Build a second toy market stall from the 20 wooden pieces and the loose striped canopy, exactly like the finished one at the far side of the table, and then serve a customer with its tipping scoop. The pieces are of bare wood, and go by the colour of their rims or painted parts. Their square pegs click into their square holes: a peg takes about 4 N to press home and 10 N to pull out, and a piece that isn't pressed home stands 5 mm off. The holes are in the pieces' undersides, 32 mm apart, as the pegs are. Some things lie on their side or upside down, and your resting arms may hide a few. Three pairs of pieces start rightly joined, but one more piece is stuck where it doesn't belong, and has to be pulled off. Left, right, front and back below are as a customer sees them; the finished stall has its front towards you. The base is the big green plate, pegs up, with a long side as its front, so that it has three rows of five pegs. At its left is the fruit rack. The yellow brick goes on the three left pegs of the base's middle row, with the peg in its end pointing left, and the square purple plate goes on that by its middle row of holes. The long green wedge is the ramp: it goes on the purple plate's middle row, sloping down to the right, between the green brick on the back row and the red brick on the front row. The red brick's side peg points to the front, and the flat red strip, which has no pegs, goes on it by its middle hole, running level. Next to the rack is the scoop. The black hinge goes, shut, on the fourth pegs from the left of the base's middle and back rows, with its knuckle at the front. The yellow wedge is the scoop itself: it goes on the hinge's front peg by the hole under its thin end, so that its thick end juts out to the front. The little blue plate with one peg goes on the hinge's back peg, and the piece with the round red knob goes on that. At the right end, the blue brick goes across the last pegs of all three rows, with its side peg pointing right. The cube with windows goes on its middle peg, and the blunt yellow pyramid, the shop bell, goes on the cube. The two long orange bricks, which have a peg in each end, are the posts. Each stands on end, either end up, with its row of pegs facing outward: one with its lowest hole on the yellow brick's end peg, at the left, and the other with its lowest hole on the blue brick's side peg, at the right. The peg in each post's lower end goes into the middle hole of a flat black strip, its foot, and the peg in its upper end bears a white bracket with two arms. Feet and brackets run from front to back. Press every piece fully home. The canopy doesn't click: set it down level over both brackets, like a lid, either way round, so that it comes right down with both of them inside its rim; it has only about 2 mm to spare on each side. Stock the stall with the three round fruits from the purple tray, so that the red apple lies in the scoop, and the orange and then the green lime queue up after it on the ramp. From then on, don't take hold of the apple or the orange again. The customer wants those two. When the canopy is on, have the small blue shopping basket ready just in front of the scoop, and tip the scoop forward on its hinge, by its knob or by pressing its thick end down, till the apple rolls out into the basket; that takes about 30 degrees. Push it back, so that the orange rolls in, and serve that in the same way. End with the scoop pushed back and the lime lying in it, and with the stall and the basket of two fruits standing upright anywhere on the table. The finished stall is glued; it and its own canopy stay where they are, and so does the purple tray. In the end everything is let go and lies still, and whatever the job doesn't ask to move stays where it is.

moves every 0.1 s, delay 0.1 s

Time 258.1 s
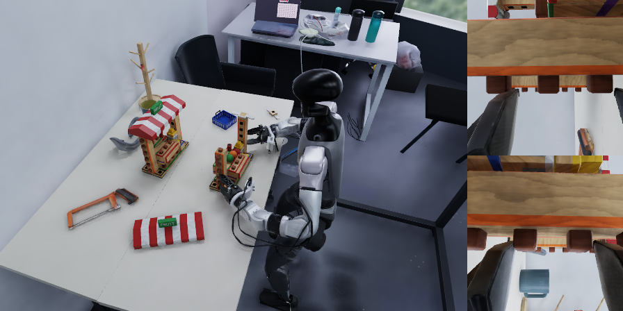C544 R508722505406500465500400500045e594710513 L486721447440499580499600501057e550707387

L497502502
L498501501
hold
hold
